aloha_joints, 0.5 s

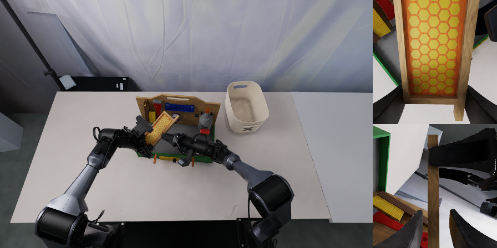R joints 31 105 -56 -55 -48 -75, 345 57 231, 39 91 -17, -29 29 91, 30. L joints -17 90 -69 -16 55 36, 331 143 203, 29 -30 -91, -72 -69 0, 67. Camera -7 -1 988, 48 -3 -88, -2 -100 2
[-0.292, 1.569, -1.209, -0.276, 0.963, 0.620, 0.67, 0.533, 1.836, -0.972, -0.956, -0.829, -1.312, 0.30]

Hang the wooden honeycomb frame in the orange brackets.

[-0.292, 1.569, -1.209, -0.276, 0.963, 0.620, 0.63, 0.561, 1.876, -1.023, -0.929, -0.788, -1.319, 0.30]
